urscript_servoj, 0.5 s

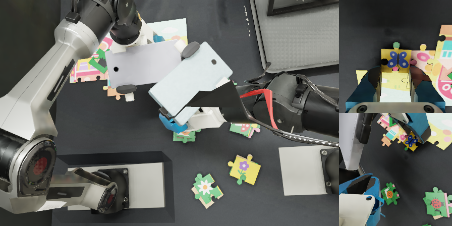R joints 64 74 -39 26 18 140, 140 87 91, 22 64 -73, 64 -66 -39, 0. L joints -24 97 -70 2 67 -69, 308 123 29, 9 -3 -100, 1 100 -3, 49. Camera 1 0 703, 23 14 -96, -9 -98 -16
servoj([1.1171, 1.2845, -0.6878, 0.4510, 0.3209, 2.4448]) # right
rq_move(255) # right
servoj([-0.4198, 1.6913, -1.2265, 0.0353, 1.1612, -1.2116]) # left
rq_move(162) # left

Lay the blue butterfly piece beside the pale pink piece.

servoj([1.1169, 1.2845, -0.6878, 0.4510, 0.3209, 2.4430]) # right
servoj([-0.4079, 1.7378, -1.2666, 0.0235, 1.1803, -1.2052]) # left
rq_move(171) # left
